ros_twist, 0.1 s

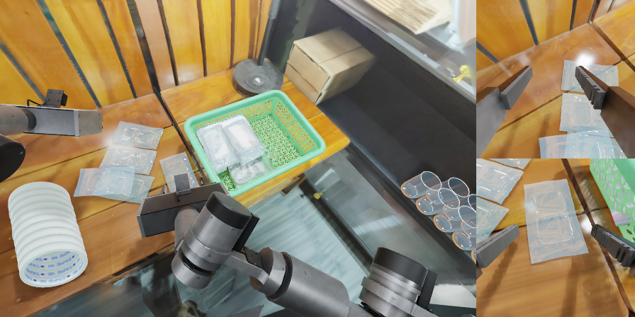R 508 82 32, 66 1 -75, 1 -100 0, 84. L 689 273 109, 62 -17 -76, -26 -97 0, 50. Camera 286 68 559, 44 -23 -87, -26 -96 12

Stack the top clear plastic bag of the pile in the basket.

right_twist: {linear: {x: 0.002, y: 0.001, z: -0.016}, angular: {x: 0.00, y: 0.00, z: 0.00}}
right_gripper: {position: 0.084}
left_twist: {linear: {x: 0.000, y: 0.000, z: 0.000}, angular: {x: 0.00, y: 0.00, z: 0.00}}
left_gripper: {position: 0.050}
